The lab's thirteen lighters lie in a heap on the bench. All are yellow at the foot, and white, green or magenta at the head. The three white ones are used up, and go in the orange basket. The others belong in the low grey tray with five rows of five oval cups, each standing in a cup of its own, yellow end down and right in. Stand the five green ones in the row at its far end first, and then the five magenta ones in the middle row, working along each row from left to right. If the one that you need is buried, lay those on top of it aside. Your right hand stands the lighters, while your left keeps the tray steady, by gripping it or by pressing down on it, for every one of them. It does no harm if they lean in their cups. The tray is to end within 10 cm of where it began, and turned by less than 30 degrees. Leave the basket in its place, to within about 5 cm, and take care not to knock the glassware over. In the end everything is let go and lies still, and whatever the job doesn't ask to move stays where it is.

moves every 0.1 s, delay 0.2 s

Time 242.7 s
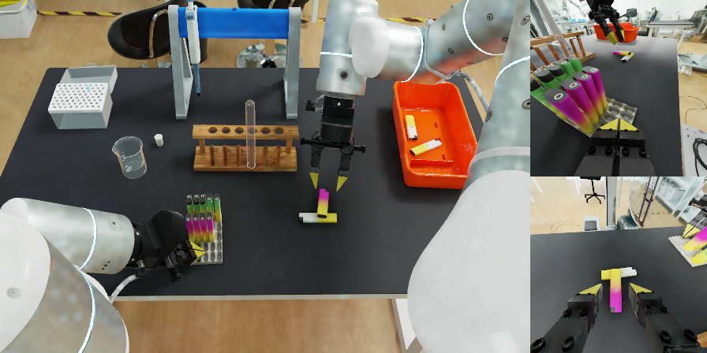C551 R537705408490578439401499516041e590563375 L472713373563571532544501410000e358608305

hold
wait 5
R499505499500500500489
R499510498500499499489
R499514496499499499493
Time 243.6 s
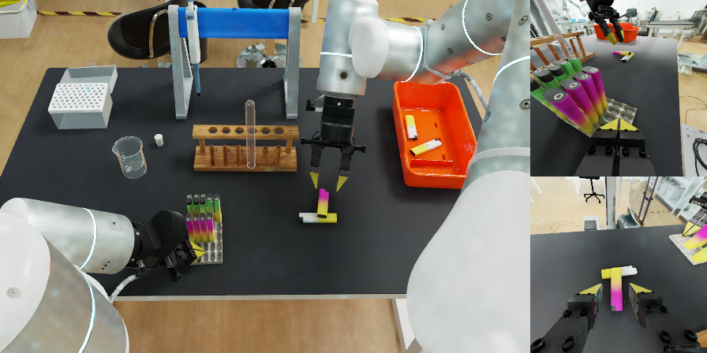C551 R537705408490579439401500516040e589563375 L472713373563571532544501410000e358608305

R498515496500499498500
R500514497
R500513496
R502511496
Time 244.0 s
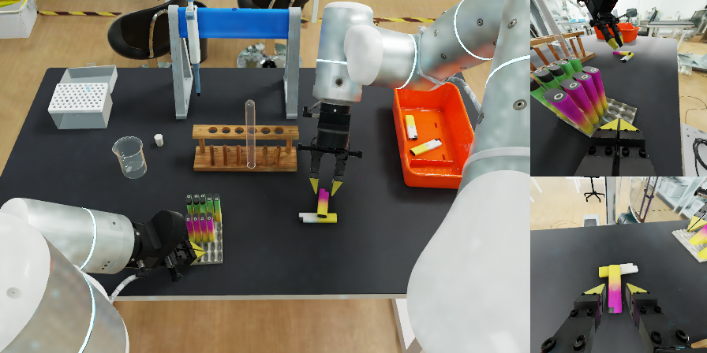C551 R536710407491579439401501516031e588565376 L472713373563571532544501410000e358608305

R501509496
R501507498
R500505498
R501503499500500500481
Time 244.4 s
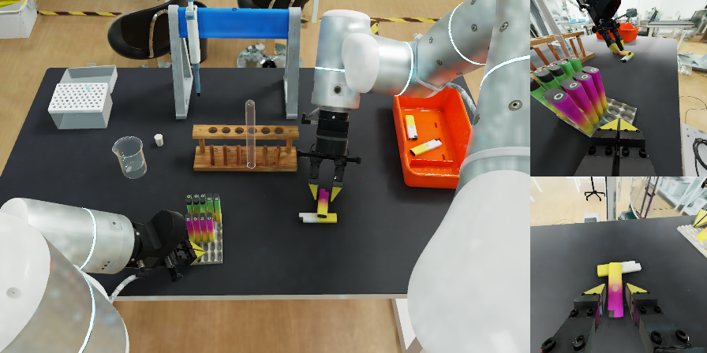C551 R536713406492579439401502516031e586566377 L472713373563571532544501410000e358608305

R501501500500500501481
R501501500499500501489
R501501500499500500492
R501501500500500500492
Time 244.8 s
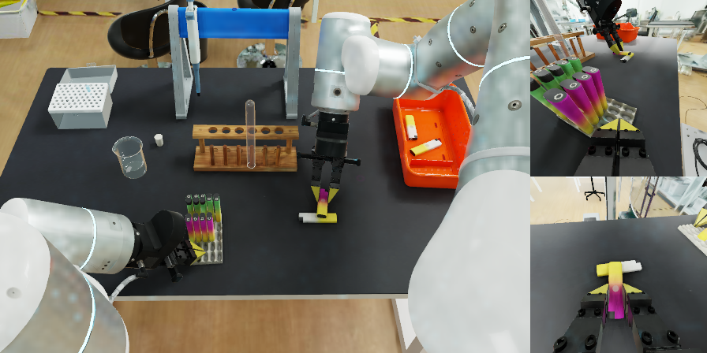C551 R536714406491579439401501516020e586567378 L472713373563571532544501410000e358608305

R500501500500500500492
R500496500
R501492499
R500482500
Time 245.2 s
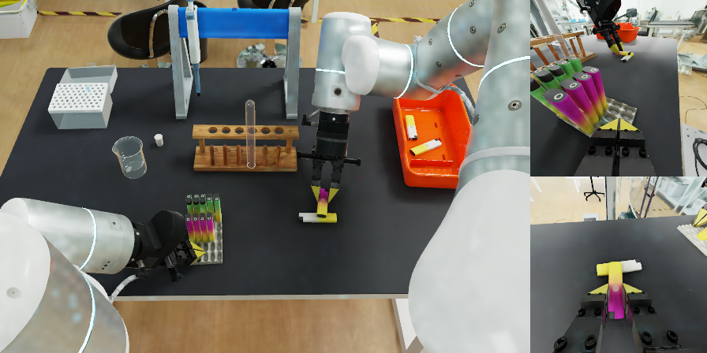C551 R536714406491579439401501516020e586567377 L472713373563571532544501410000e358608305

R500474501
R498468502
R497466503
R497478502
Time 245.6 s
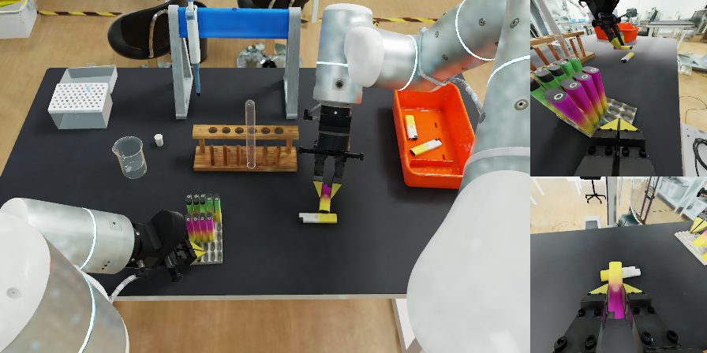C551 R537708405492578438401502516020e589564376 L472713373563571532544501410000e358608305

R498490502
R499498499
hold
hold
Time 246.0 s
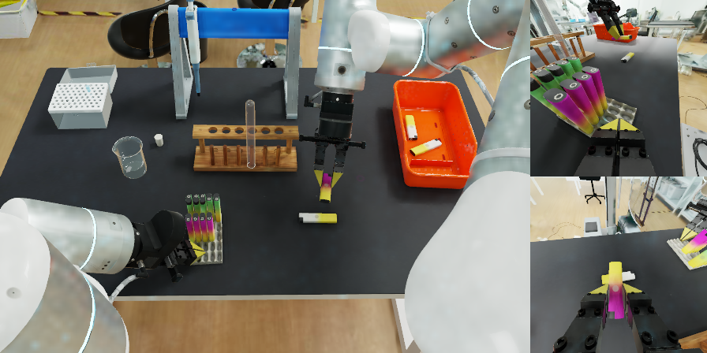C551 R536701406491579439401501516020e591560373 L472713373563571532544501410000e358608305

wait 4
R499499499500501500490e502499499
R497499497500506499490e506498497
R493498494500512498490e512497494
R492497489499518497490e518497490
R490495485498522496490e523496487
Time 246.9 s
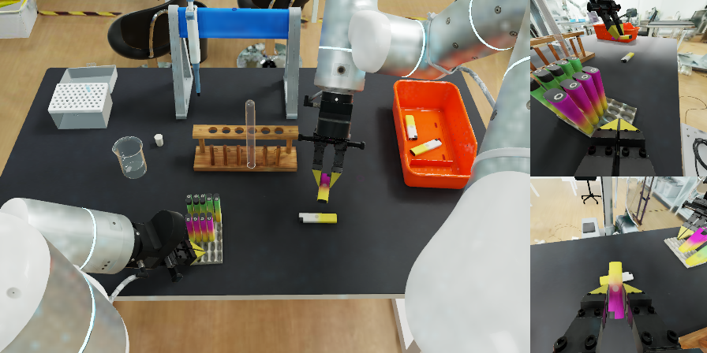C551 R535700406489579440402503522020e593559372 L472713373563571532544501410000e358608305

R489494482496526496490e527497485
R487493480494529496490e530498483
R488493478492532496490e532499481
R487492477491532497490e533500479
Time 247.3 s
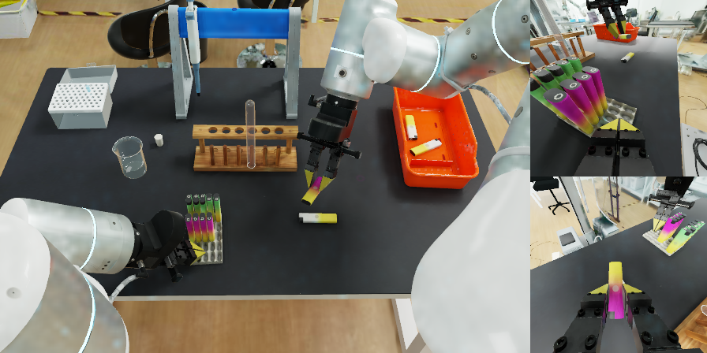C551 R529698402473578444416510554020e601558367 L472713373563571532544501410000e358608305

R488491475489532497490e533502478
R488491475487531497490e531504479
R489491477486528497490e528505480
R491492479487524498490e525506482
